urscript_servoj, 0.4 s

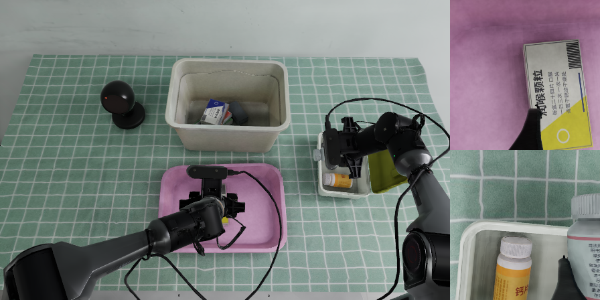R joints -6 99 -74 17 57 -108, 381 -277 127, 25 23 -94, 96 6 27, 35. L joints -59 96 -65 30 49 -74, 261 24 107, 45 -5 -89, -5 -100 3, 58. Camera 5 -3 862, 46 0 -89, 0 -100 0
servoj([-0.0962, 1.7216, -1.2942, 0.3014, 0.9987, -1.8872]) # right
rq_move(166) # right
servoj([-1.0362, 1.6795, -1.1345, 0.5263, 0.8552, -1.2897]) # left
rq_move(108) # left

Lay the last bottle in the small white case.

servoj([-0.2732, 1.9351, -1.4039, 0.3975, 1.1091, -1.9474]) # right
rq_move(180) # right
servoj([-1.1055, 1.7454, -1.1692, 0.6302, 0.9440, -1.5219]) # left
rq_move(106) # left
